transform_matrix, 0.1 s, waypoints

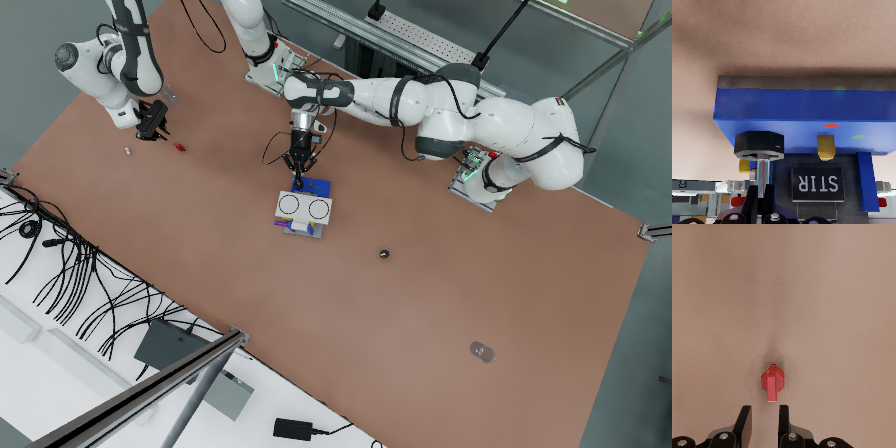R 489 -629 115, 0 -1 -100, 99 13 -1, 22. L 367 -107 81, 80 32 -51, -37 93 0, 8. Camera 594 201 971, -16 -10 -98, -51 86 -1
right matrix: -0.135 0.991 -0.005 0.489 0.991 0.135 -0.007 -0.629 -0.006 -0.005 -1.000 0.115; gripper: 0.022
left matrix: -0.471 -0.367 0.802 0.367 -0.186 0.930 0.316 -0.107 -0.862 -0.001 -0.506 0.081; gripper: 0.008

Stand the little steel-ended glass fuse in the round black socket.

right matrix: -0.135 0.991 -0.002 0.489 0.991 0.135 -0.005 -0.629 -0.005 -0.002 -1.000 0.115
left matrix: -0.470 -0.359 0.806 0.367 -0.177 0.933 0.313 -0.109 -0.865 0.005 -0.502 0.081; gripper: 0.000
